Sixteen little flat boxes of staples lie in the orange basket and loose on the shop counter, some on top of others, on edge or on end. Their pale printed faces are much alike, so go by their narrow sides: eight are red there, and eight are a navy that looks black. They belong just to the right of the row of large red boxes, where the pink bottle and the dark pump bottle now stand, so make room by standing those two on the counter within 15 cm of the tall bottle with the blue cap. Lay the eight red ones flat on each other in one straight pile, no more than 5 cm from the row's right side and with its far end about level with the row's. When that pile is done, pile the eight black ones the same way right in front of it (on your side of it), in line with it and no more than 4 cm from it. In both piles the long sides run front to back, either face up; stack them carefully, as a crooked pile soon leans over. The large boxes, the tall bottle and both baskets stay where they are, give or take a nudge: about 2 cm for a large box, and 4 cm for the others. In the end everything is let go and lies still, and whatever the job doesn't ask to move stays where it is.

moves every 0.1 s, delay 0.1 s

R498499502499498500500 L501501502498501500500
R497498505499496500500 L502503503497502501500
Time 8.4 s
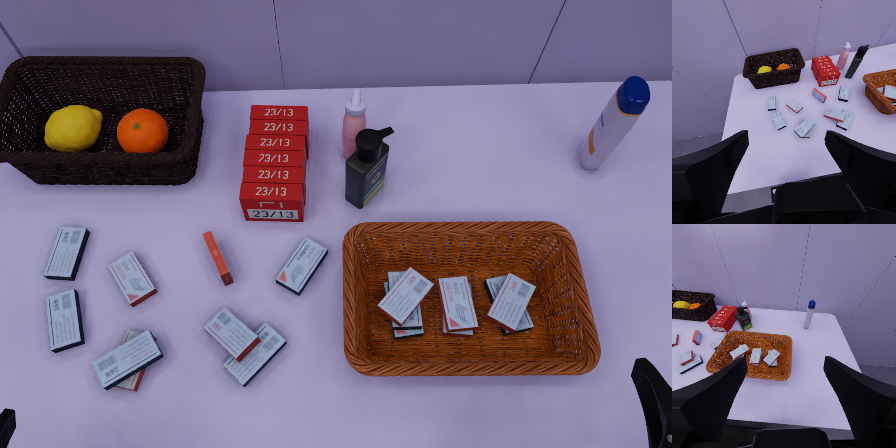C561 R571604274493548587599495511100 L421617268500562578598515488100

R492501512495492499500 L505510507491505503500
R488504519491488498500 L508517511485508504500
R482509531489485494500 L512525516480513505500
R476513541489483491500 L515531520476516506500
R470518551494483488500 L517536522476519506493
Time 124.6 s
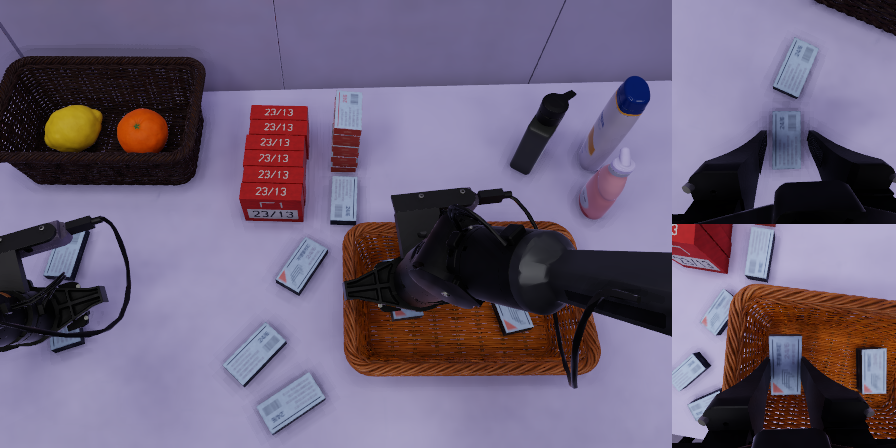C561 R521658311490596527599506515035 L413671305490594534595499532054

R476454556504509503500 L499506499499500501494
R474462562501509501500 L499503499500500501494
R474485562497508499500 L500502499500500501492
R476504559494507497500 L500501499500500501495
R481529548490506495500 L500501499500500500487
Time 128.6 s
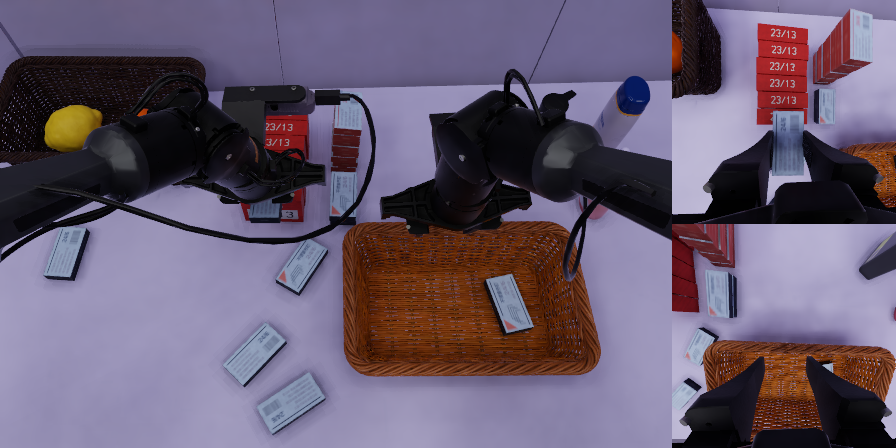C561 R537652326500599516600499508053 L483650340507594533600494496035

R554520457505488501500 L558513527505500503500
R543524465502491500500 L543524520503499504500
R534525473499494499500 L531532514501499504500
R518522485499497499500 L517533507499499504500
R508518492 L508531503498499504500
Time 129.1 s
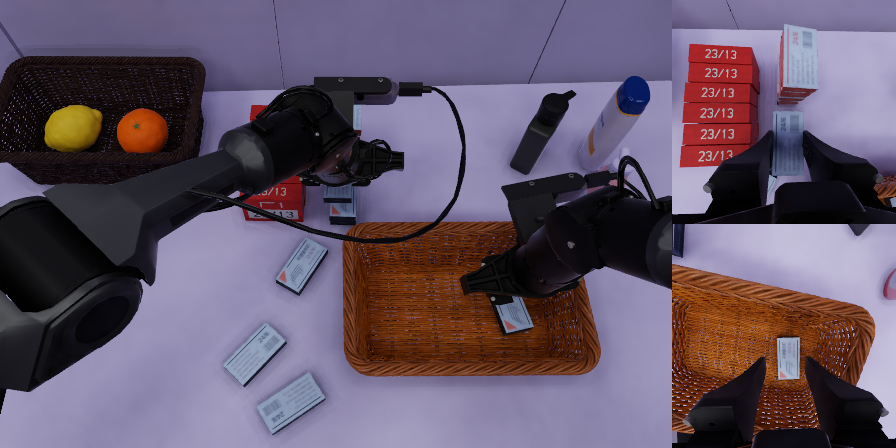C561 R556660311497598518598499521050 L503658350504592538600497496035

R502512495 L503522500499499503500
R502509494 L502515500
R503506494 L502507500
R503505494 L504503500
R503505493 L504501500
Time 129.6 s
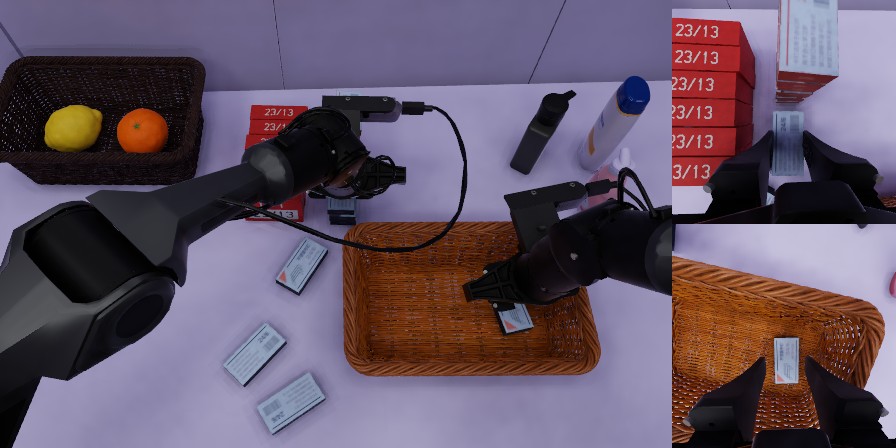C561 R556663311496598519598499522050 L503666351501593537600500497035

R503505493 L504500499
R502504495 L504500500
R501502497 L504500500
L503500500
L502500500
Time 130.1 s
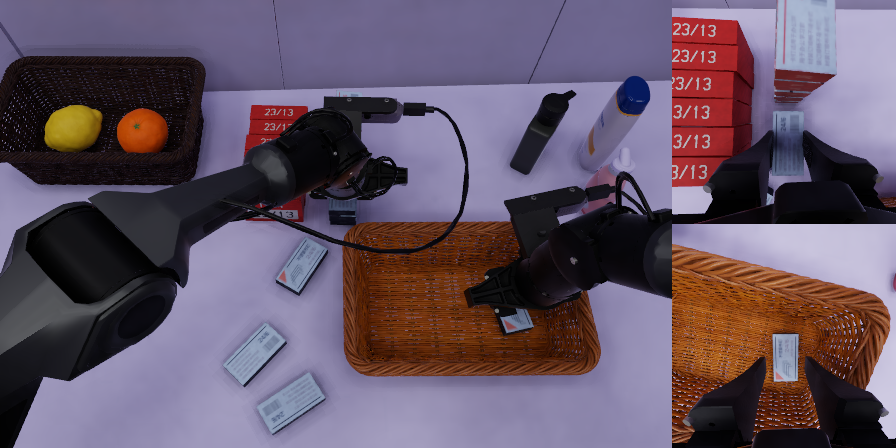C561 R557664310497598518597499522050 L504666350501593537600500497035

hold
hold
hold
L500501500500500500519
L499502499500500500519
L499502499499500500511
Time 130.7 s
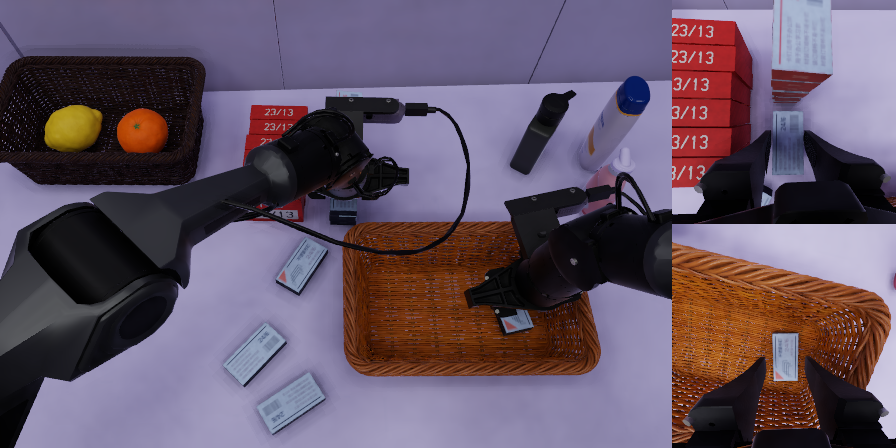C561 R557664310497598518598499522050 L504666351501593537600500497048

L499502499
L498496498
L498490498
L495477494501503499500
L493463491503507496500
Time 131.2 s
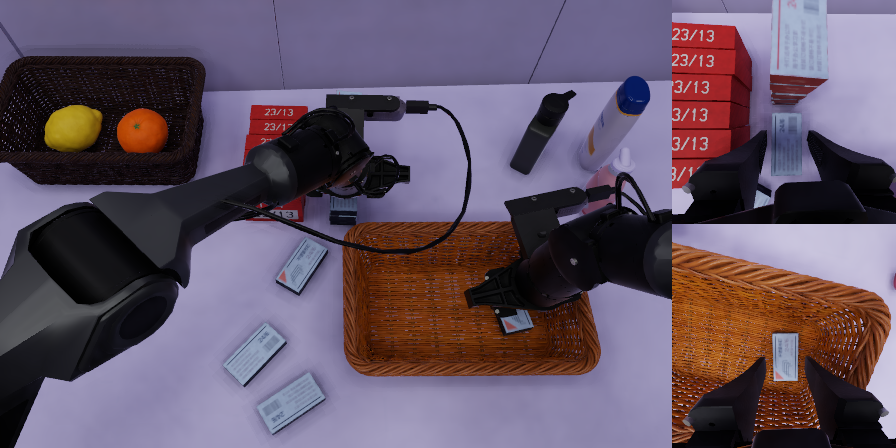C561 R557664310497598518598499522050 L504664351502592538600500496053

L488457480505513493500
L484459473507518491500
L479473464509521492500
L475484459510521492500
L473505455510521495500
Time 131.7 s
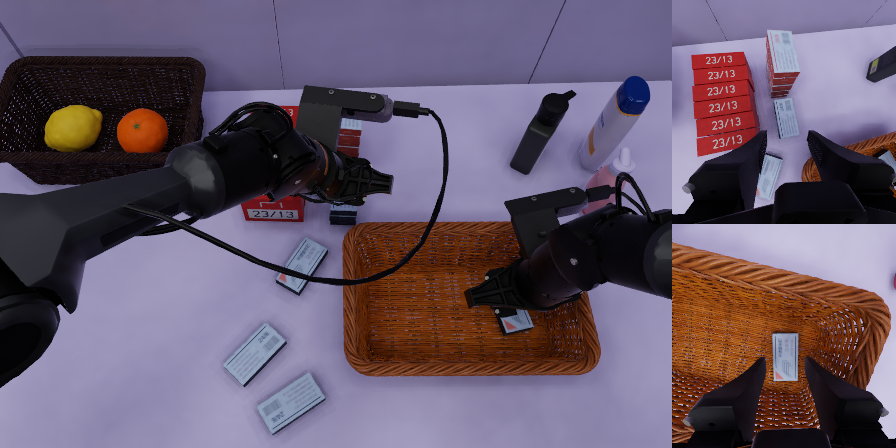C561 R557664310497598518598499522050 L500650340519588544596492474053

L473520453510521496500
L479535464507517499500
L485542477504513501500
L492534490502507501505
L494528496500503501505
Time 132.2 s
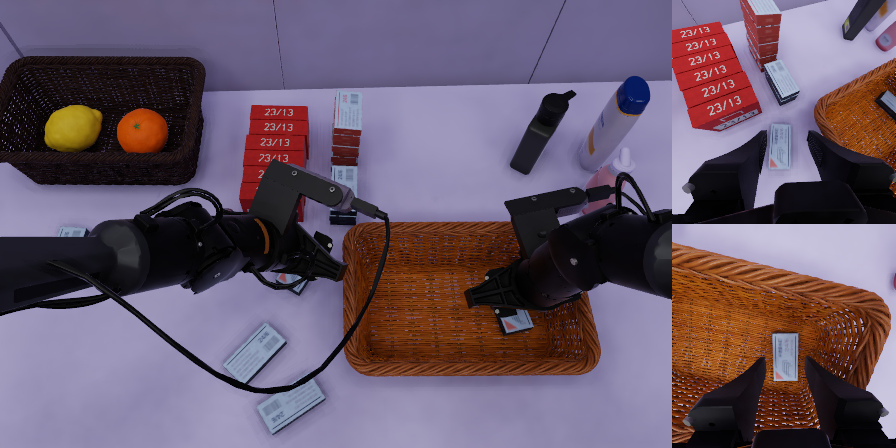C561 R557664310497598518598499522050 L492659325534583545586492450055

L494517498
L494510499
L494506498
L494506498
L494506498
